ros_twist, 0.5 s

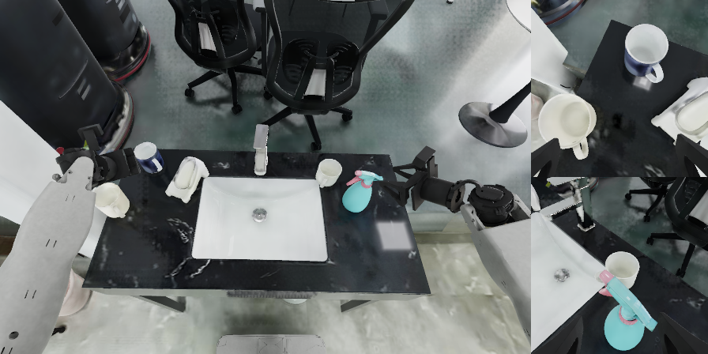R 521 -280 243, 64 56 -52, 68 -74 5, 59. L 549 446 223, 55 21 -81, 37 -93 1, 89. Base. Head 0 58. Camera 158 59 814, 53 -2 -85, 0 -100 2

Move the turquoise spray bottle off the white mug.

right_twist: {linear: {x: 0.031, y: -0.051, z: -0.020}, angular: {x: -0.11, y: 0.13, z: 0.75}}
right_gripper: {position: 0.060}
left_twist: {linear: {x: 0.000, y: 0.000, z: 0.000}, angular: {x: 0.00, y: 0.00, z: 0.00}}
left_gripper: {position: 0.089}
cmd_vel: {linear: {x: 0.000, y: 0.000}, angular: {z: 0.000}}
head: {pan: 0.00, tilt: 0.00}
